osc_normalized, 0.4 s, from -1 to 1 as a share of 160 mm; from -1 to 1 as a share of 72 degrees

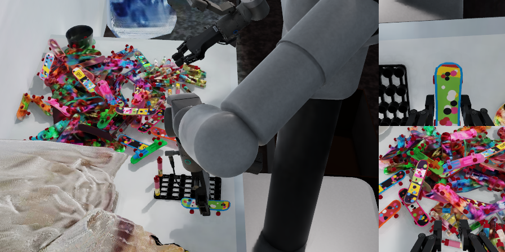R 314 -255 153, 80 33 -50, 37 -93 0, 21. L 218 173 58, -17 1 -99, 3 100 0, 32. Camera 213 945 1010, 4 -74 -68, -100 -6 0

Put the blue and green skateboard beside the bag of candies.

[0.000, 0.000, 0.000, 0.000, 0.000, 0.000, 0.40, 0.008, 0.154, -0.218, -0.001, -0.001, 0.020, 1.00]
